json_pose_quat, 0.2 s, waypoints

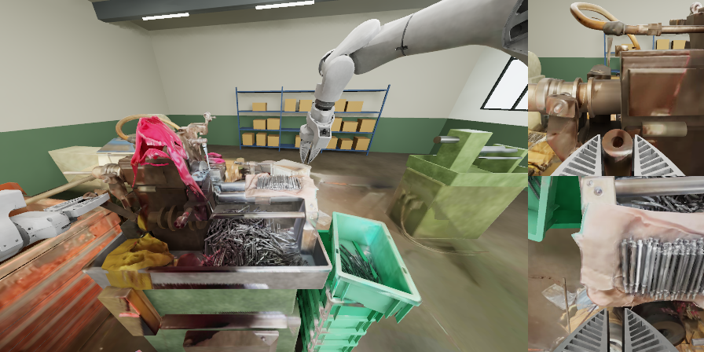R 667 -155 133, 44 1 -90, 3 100 2, 14. L 461 577 77, 99 0 -15, 0 -100 -1, 29. Base. Camera 58 24 359, 89 1 -45, 1 -100 0
{"right": {"position": [0.667, -0.155, 0.133], "rotation": [0.225, 0.014, 0.974, 0.006], "gripper": 0.014}, "left": {"position": [0.461, 0.577, 0.077], "rotation": [0.003, -0.758, 0.001, -0.652], "gripper": 0.029}, "base": [0.000, 0.000, 0.000]}

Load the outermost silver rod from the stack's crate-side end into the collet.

{"right": {"position": [0.668, -0.151, 0.133], "rotation": [0.221, -0.002, 0.975, 0.002]}, "left": {"position": [0.459, 0.577, 0.075], "rotation": [0.002, -0.760, 0.000, -0.650], "gripper": 0.000}, "base": [0.000, 0.000, 0.001]}
